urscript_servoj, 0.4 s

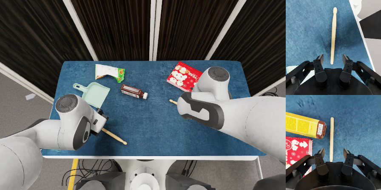R joints -4 4 5 -148 0 152 71, 446 -236 91, 0 0 -100, -91 41 0, 57. L joints -5 -13 6 -169 3 156 69, 327 252 90, 0 0 -100, -90 43 0, 58. Camera 167 -2 874, 39 3 -92, 3 -100 -2
servoj([-0.0657, 0.0776, 0.0922, -2.5802, -0.0067, 2.6582, 1.2406]) # right
rq_move(83) # right
servoj([-0.0856, -0.2216, 0.1074, -2.9537, 0.0498, 2.7264, 1.2093]) # left
rq_move(82) # left

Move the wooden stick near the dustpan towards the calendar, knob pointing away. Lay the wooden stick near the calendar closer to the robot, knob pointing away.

servoj([-0.0633, 0.1405, 0.0881, -2.5422, -0.0185, 2.6834, 1.2832]) # right
rq_move(81) # right
servoj([-0.0952, -0.1700, 0.1194, -2.9532, 0.0507, 2.7818, 1.2491]) # left
rq_move(81) # left
